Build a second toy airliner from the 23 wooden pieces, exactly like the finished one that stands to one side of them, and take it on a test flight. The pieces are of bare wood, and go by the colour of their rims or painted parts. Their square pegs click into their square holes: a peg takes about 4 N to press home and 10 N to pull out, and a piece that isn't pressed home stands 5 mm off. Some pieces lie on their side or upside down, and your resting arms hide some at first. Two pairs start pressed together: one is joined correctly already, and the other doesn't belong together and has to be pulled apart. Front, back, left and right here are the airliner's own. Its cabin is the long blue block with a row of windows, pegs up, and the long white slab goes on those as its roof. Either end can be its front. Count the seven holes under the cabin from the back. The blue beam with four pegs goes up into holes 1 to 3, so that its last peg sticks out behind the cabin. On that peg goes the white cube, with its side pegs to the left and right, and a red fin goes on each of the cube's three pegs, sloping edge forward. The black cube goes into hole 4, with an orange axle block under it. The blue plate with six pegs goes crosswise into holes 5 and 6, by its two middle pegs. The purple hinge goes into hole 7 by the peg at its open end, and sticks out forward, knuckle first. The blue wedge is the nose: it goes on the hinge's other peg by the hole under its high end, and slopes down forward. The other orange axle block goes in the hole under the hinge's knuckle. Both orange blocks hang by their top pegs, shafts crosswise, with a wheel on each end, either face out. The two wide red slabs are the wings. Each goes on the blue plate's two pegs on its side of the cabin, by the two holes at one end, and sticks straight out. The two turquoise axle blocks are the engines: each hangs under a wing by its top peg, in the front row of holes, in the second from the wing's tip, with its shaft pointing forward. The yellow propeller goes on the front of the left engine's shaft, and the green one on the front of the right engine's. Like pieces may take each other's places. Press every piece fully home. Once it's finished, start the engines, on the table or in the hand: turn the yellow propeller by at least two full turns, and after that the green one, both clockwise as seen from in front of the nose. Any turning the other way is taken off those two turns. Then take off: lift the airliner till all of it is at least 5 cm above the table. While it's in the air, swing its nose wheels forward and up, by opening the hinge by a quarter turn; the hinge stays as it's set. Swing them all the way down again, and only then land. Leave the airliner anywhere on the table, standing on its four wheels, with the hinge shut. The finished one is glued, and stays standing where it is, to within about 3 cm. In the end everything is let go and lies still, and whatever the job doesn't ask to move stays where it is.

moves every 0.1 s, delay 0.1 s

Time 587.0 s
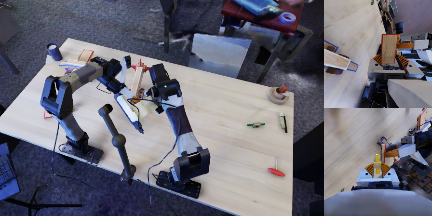C558 R497700381476590538443456569030 L482707383581536453512412454063

R497484493503499504490
R497485493503499504490
R497486493503499504490
R497487494503499504490
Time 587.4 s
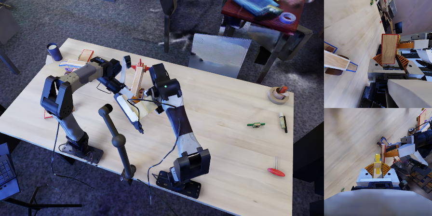C558 R497699381476589538443456569030 L482707383581535453511412454063

R497487494503499504490
R497487494503499504490
R497487494503499504490
R497488494503499504490
R497490495502499503490 L499503502
R496493497501499503490 L499506503500499503490
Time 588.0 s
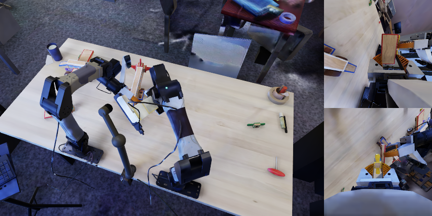C558 R498697380475588540443454568030 L482705383581533452509412454063

R496495498 L499507503501499503490
R496496499 L499508503501500503490
R496496499 L498508503501500504490
R496496499 L498508503501500504490
R496496499 L499508502501500503490
R496497499 L499508502501500503490
R496497499 L499508502500500503490
R500500500500500500490 L499508502500500503490
L499508502500500503490
L499508502500500503490
L499508502500500503490
R500500500500500500522 L500497497498500500490
R500500500500500500522 L501486492495500497490
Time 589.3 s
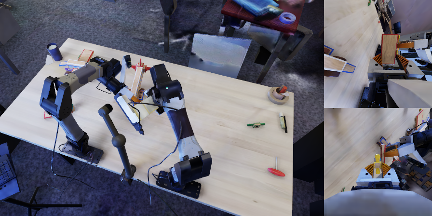C558 R498696379475588540443454568031 L483705382581533452509411454063

R500500500500500500519 L504485499500502499490
R509506504500503495500 L508482505505504500490
R512512506499504493500 L510486512512506503490
R512513507498504492500 L509494511516508505490
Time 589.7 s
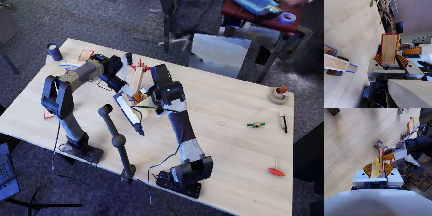C558 R495693378467586540445448565051 L484704386580538453512414451063

R512512507498504492500 L506503510518510506490
R511512506498503493500 L504509511520511507490
R509508503499503495500 L503513513521512507490
R506504500500502497500 L502515514522512507490
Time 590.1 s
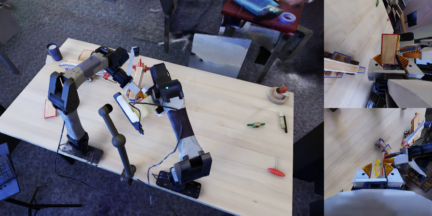C558 R496696379472588539444452567051 L487706393572554457515427434063

R505495496501502499500 L501516515523513507490
R504487493502503500500 L500517517524514507490
R500493497506509503500 L501518520524515506490
R496499503510514505500 L501519521524515506490
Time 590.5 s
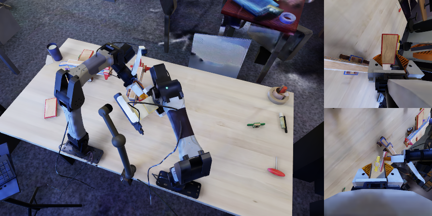C558 R498696379476589540444454569051 L488713399561570464515445418063

R493510512513519507500 L501519523524516506490
R492516523514522509500 L501518524525517507490
R492517534516524510500 L502518526525518507490
R491514539518525511500 L501518527525518507490
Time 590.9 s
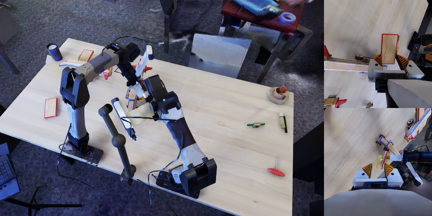C558 R497704379481585549456448573051 L488721408550583475508466406063

R491510540520525513500 L500519528524518508490
R491508540522525514500 L499520529524518508490
R492507538523525515500 L497523524519516506490
R492506538524524516500 L493526519515513504490
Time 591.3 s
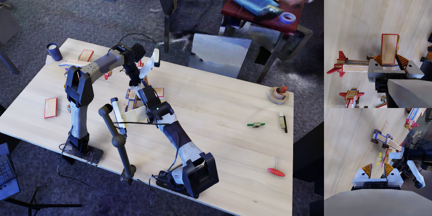C558 R495716386488578561475438574051 L487729417538592488497488401063

R494504536524524517500 L494519509509510502490
R496504535524524518500 L496512501504507501490
R498505532524524518500 L501500499502506499490
R500506530524524518500 L502498497501505498490
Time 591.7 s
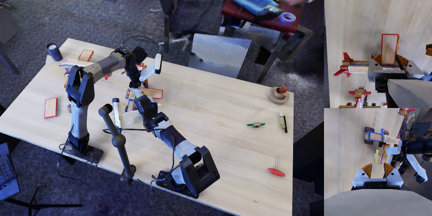C558 R494725392496567574496426567051 L485735421533594495491498400063

R504505526524524518500 L502498495500505498490
R506502524525523519500 L502498494499504498490
R510499520526523520500 L501498494499503499490
R513498517526523520500 L501498494498502499490
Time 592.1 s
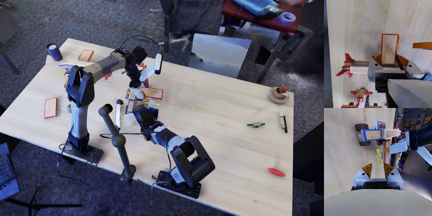C558 R496736395506556583516418554051 L485735421533594496489499401063

R515495513526522519500 L501498494
R515491511525520518500 L500498494
R514487510523517516500 L500499495
R512484509520514515500 L500499497
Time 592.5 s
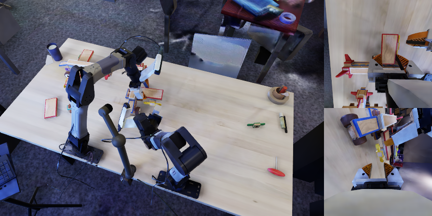C558 R502742396518544588533413536051 L485735421534594495487499401063

R510483508518512513500 L500499498
R509485506515510511500
R509488505513509509500
R509491504511508508500
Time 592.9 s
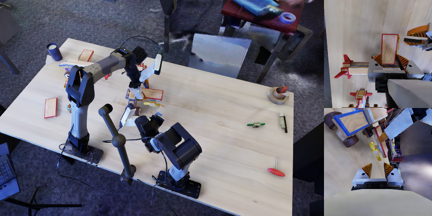C558 R505742397524535591543413522051 L485735420534594493487497401063

R509492503511508508500
R509493503510508507500
R507492503509506506500
R505490504508504505500
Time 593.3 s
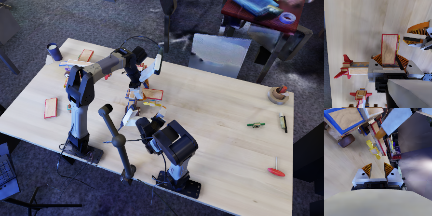C558 R507743396527531591547413516051 L485735420534594493487497401063

R503489504507503505500
R502490504506503504500
R502492503505503504500
R503493503504503503500
